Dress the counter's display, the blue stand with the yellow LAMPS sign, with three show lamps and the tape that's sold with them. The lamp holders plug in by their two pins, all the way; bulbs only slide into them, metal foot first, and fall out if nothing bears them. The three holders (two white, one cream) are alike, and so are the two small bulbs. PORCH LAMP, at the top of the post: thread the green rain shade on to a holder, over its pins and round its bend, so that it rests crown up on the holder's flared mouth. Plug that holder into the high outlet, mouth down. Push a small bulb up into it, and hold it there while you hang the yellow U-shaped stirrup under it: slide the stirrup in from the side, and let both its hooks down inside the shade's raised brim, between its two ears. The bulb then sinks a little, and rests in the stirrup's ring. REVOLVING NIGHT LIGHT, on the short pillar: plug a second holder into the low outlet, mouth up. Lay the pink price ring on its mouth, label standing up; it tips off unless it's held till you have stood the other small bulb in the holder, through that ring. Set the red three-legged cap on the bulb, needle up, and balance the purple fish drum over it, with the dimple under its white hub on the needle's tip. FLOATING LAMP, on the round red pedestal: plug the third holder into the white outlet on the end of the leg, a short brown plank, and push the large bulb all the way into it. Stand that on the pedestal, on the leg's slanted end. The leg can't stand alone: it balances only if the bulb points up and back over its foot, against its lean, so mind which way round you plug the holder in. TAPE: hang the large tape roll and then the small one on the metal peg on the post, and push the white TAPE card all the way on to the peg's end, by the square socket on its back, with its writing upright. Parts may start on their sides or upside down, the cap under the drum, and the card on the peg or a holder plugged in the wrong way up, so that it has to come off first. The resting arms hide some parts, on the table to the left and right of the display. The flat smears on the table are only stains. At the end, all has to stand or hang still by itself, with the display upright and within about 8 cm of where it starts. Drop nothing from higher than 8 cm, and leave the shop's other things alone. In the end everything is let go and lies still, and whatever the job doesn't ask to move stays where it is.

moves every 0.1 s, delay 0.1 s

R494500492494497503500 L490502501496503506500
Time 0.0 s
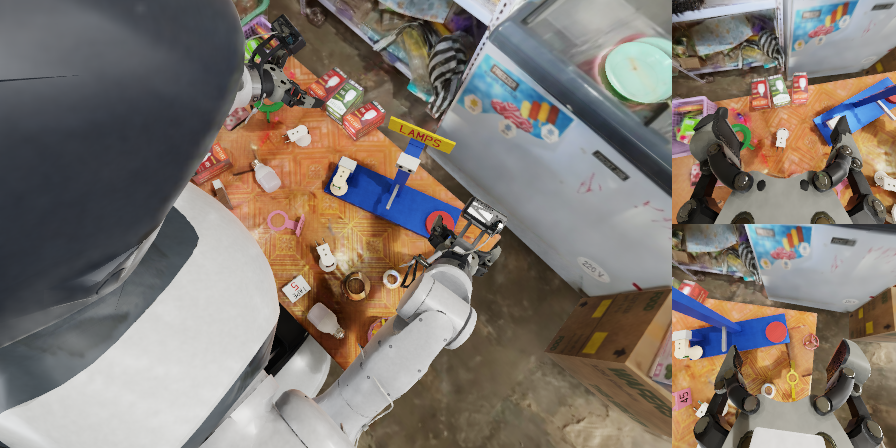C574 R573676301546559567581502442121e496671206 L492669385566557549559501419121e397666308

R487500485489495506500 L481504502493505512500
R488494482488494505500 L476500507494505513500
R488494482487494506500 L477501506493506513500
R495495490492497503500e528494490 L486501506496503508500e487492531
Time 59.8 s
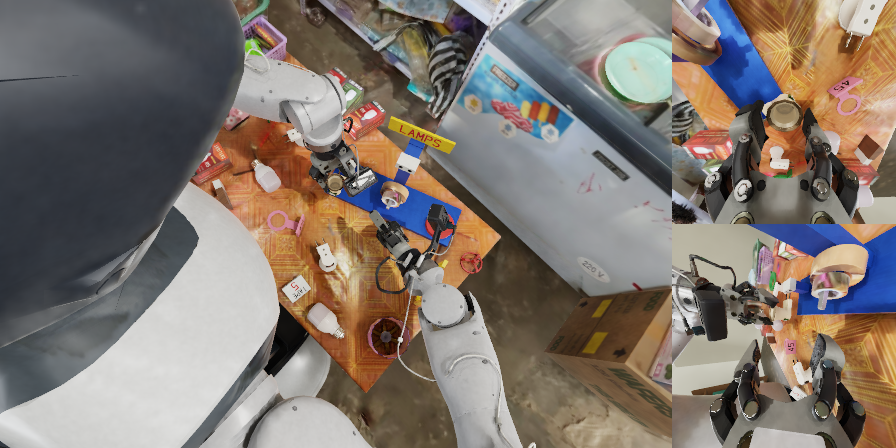C574 R529694314456534583545588488073e556628196 L506703337516596479418501443048e420630366

Le502495502
Le502495502
hold
hold
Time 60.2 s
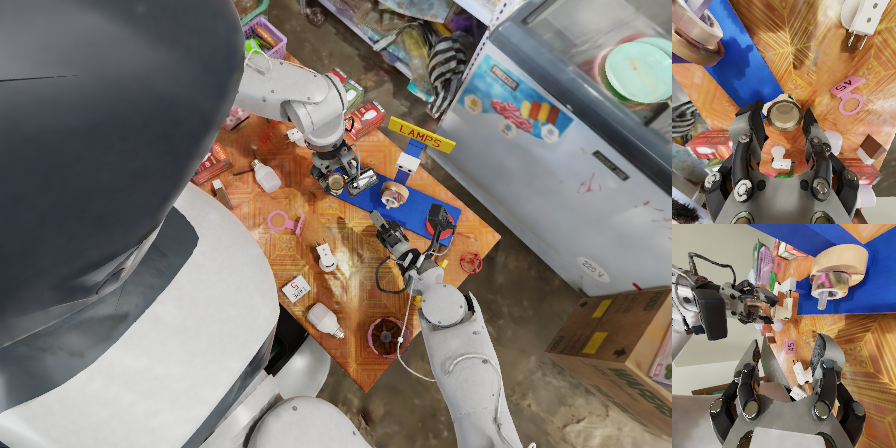C574 R529694314456534583545588488073e556628196 L507703337516596479418501443048e421629366

hold
L499500503
L500500505
L501500506
L502500506
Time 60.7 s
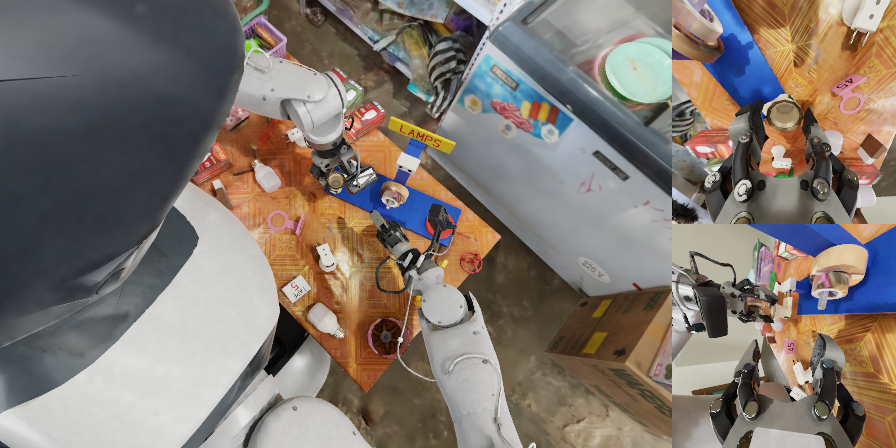C574 R529694314456534583545588488073e556628196 L507703339516596479418501443048e421629367

L503500506
L503500506e505491503
L503500507e506490504
L502500507
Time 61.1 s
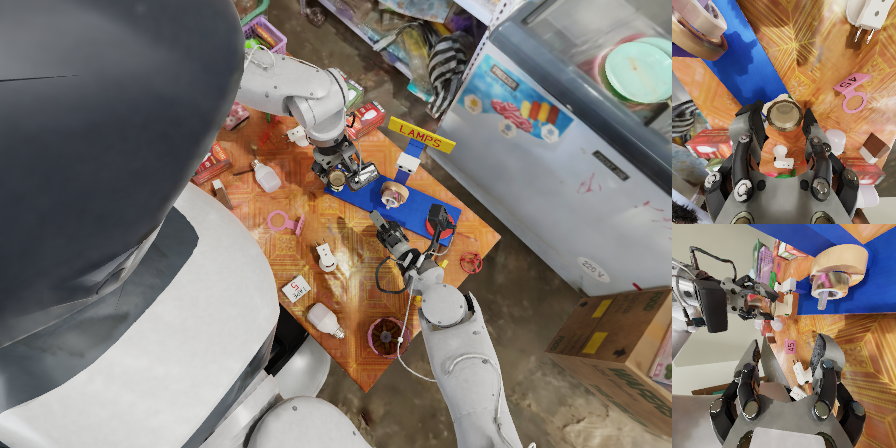C574 R529694314456534583545588488073e556628196 L508703340516596478418501443048e421627367

L503500508
L503500507
L502500505
L501500502e503496501
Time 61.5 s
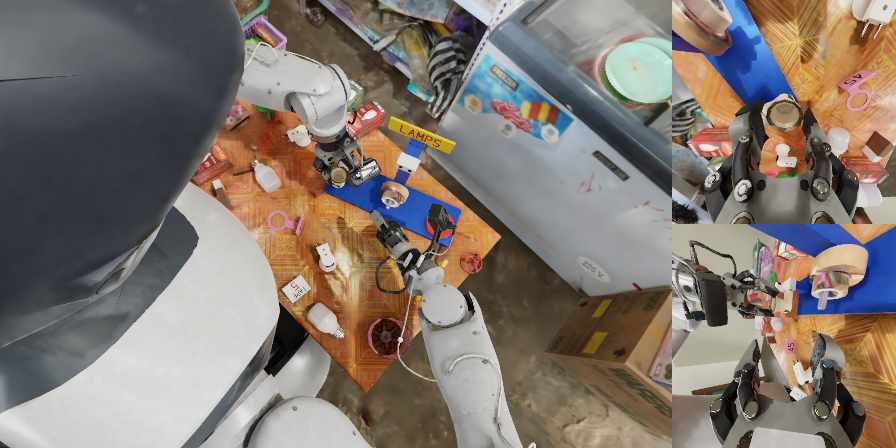C574 R529694314456534583545588488073e556628196 L508703342516596478418501443048e422626368

hold
hold
hold
hold
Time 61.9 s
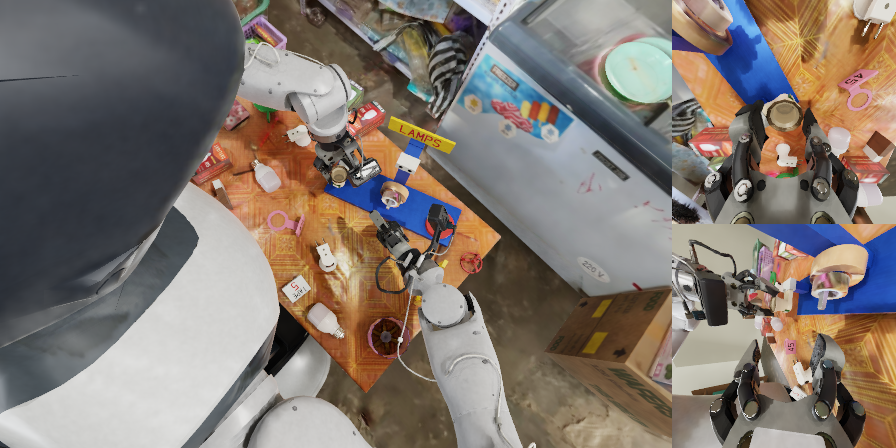C574 R529694314456534583545588488073e556628196 L508703342516596478418501443048e423625368

L501500502
L501500502499499499490
L500500502
L500500502
L500500502
hold
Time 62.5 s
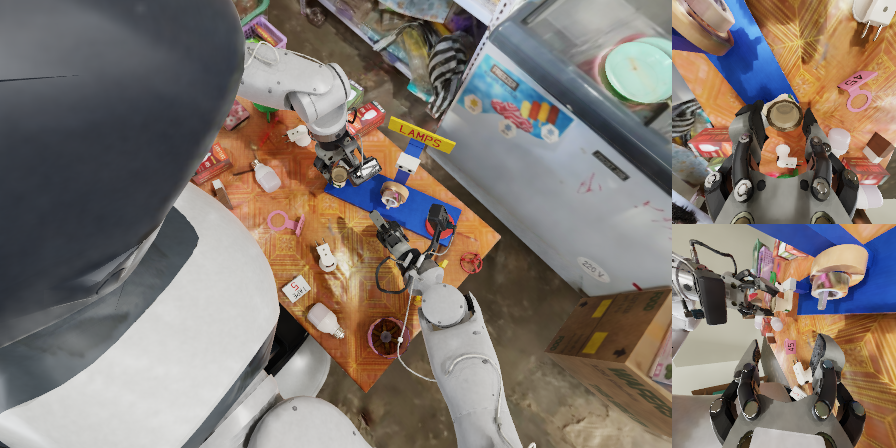C574 R529694314456534583545588488073e556628196 L509703342517596477418501443048e422625368

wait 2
L500500502
hold
L500500502501500500516
L500500502501500500516
L500500502501500500514
hold
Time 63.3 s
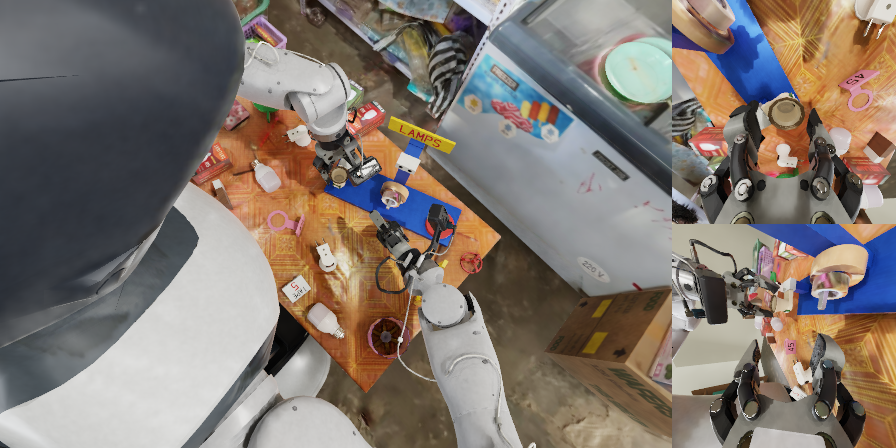C574 R529694314456534583545588488073e556628196 L509703343517596478418501443062e422625368

hold
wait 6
R495503492498493495500
R489505484496487490500
R489505481496485489500
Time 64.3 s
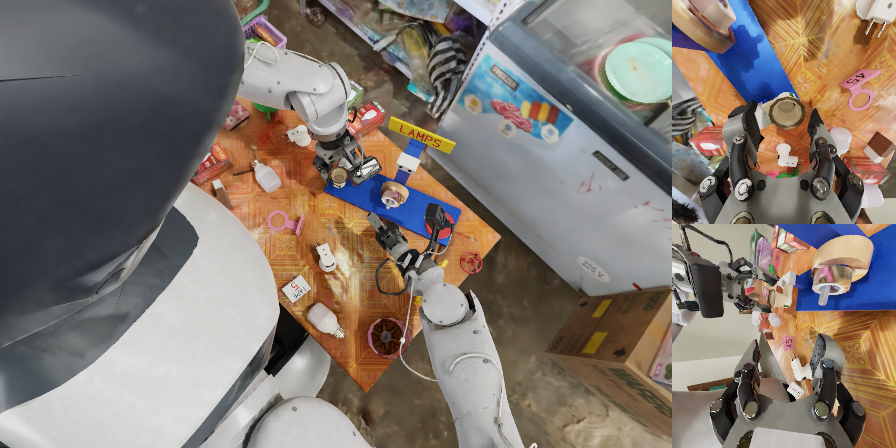C574 R527696311451540577552585490073e556627196 L509703343517596479418502443063e422625368

R488505481496485490500
R488506481496485490500 Le502493503
R487505481497484490500 Le502491503
R488505481497484489500
